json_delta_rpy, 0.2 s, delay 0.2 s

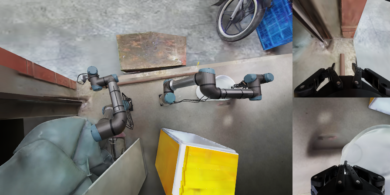R 4 -933 473, -4 10 -99, 12 99 9, 4. L 285 531 386, -5 37 -93, 100 0 -5, 65. Camera -64 126 1539, 10 -11 -99, -16 -98 9

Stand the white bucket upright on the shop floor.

{"right": {"position": {"x": 0.1, "y": 0.5, "z": -0.4}, "rotation": {"roll": 0.2, "pitch": 0.0, "yaw": 0.0}, "grip": 0.51}}
